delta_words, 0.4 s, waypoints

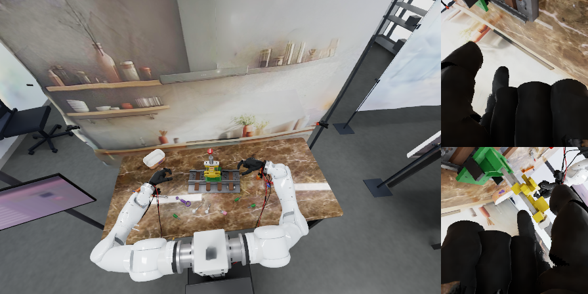R 108 1011 598, -85 18 -50, 49 -5 -87, 32, tips 5 -119 209, 14 -165 193, -24 -127 100, -12 -128 91, 9 -120 81. L -359 1078 607, 92 30 25, -30 14 94, 27, tips -24 125 203, -13 155 194, -28 125 101, -16 123 93, 2 118 87. Camera 1262, -2 79 62, 100 2 0

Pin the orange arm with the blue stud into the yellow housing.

R right 81 down 116 near 72 tipaway 6 cw 7 tipright 9 open 3t500500500i500500500 L left 151 down 64 near 17 tipnear 8 ccw 11 tipleft 21 open 2t500500500i500500500
